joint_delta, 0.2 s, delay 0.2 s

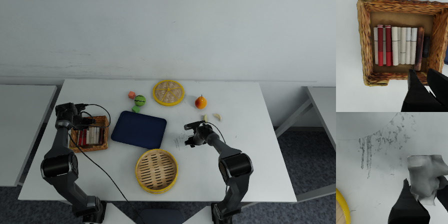R joints 16 104 -61 0 41 0, 338 -195 45, 16 5 -99, 30 -95 0, 42. L joints 16 102 -84 -2 69 6, 365 390 152, 14 1 -99, 16 -99 1, 23. Camera -103 -31 1045, 54 -1 -84, 1 -100 2

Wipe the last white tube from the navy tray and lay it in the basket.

R505536503495470503496 L500500500500500500499
